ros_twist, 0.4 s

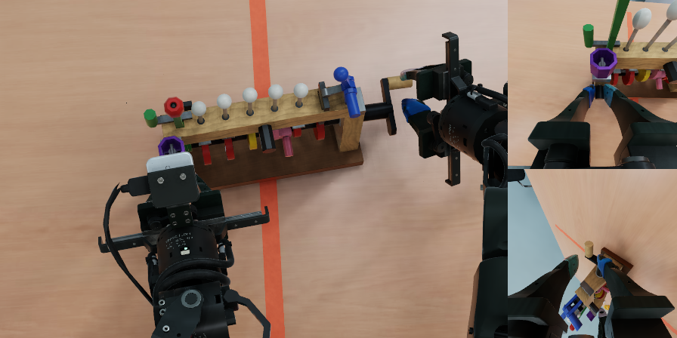R 379 -169 86, 64 35 -68, -70 -9 -70, 27. L 286 90 96, 82 11 -56, 13 -99 0, 12. Camera 40 25 918, 30 -2 -95, -6 -100 0

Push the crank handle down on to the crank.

right_twist: {linear: {x: 0.002, y: 0.002, z: -0.002}, angular: {x: 0.00, y: 0.00, z: 0.00}}
right_gripper: {position: 0.028}
left_twist: {linear: {x: 0.000, y: 0.000, z: 0.000}, angular: {x: 0.00, y: 0.00, z: 0.00}}
left_gripper: {position: 0.000}
